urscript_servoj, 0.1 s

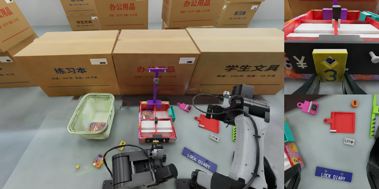R joints -24 75 95 -82 -1 -2, 251 -309 294, 43 -17 -89, -37 -93 -1, 98. L joints -79 99 17 37 -74 -45, 203 -3 57, 98 -1 -19, -1 -100 1, 33. Camera -71 69 822, 68 1 -73, -1 -100 -2
servoj([-0.4214, 1.3139, 1.6503, -1.4353, -0.0213, -0.0324]) # right
rq_move(1) # right
servoj([-1.3852, 1.7270, 0.2898, 0.6377, -1.2951, -0.7862]) # left
rq_move(169) # left

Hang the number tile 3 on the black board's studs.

rq_move(0) # right
servoj([-1.3832, 1.7305, 0.2828, 0.6393, -1.2816, -0.7765]) # left
rq_move(198) # left
